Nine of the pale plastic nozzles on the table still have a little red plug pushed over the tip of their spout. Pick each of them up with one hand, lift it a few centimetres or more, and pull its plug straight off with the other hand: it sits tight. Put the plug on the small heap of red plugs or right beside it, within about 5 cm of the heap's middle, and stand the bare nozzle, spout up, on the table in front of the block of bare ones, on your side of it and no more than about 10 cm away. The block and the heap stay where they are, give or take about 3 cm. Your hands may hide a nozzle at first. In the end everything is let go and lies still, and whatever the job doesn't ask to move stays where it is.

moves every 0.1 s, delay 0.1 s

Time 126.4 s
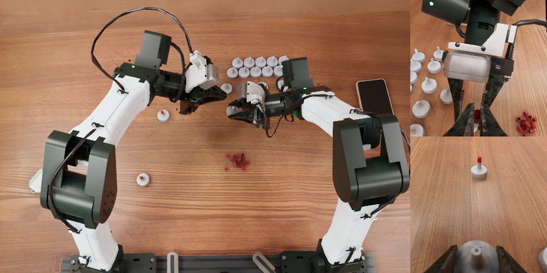C571 R514713343412547509509499600032 L507685336590544497500493400007

R542497512500516498490 L494501473506495502494
R543494513501517499490 L498513476504494504494
R542494513500517499490 L501522477501493505494
R542500511499518500490 L504524478501492506494
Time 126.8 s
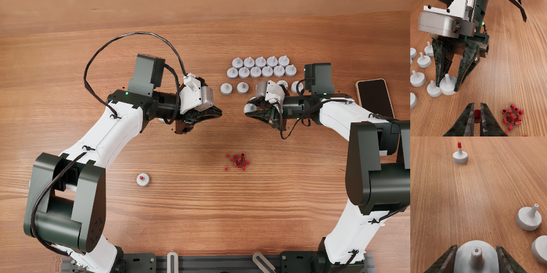C571 R529713346415547525527499596032 L506692326590545502503498400007

R542504511498518500490 L504524478501492506494
R541508512497518500490 L503523480500491506494
R539510514497518500490 L503524481500491506494
R527518517497518500490 L503525482500491506494
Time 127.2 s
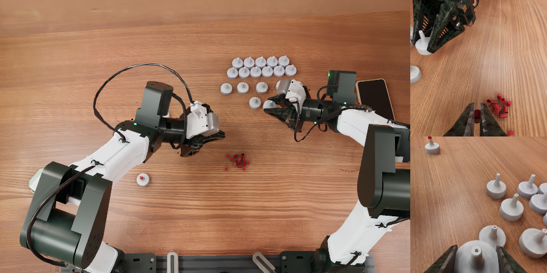C571 R541715350420545540544497590032 L508703316587548505507498400007

R516527518496517500490 L503525482501490506494
R505533516493513501490 L504526486501490506494
R500539513489509501490 L505527489501490506494
R496532512490506500490 L507529497500490505494
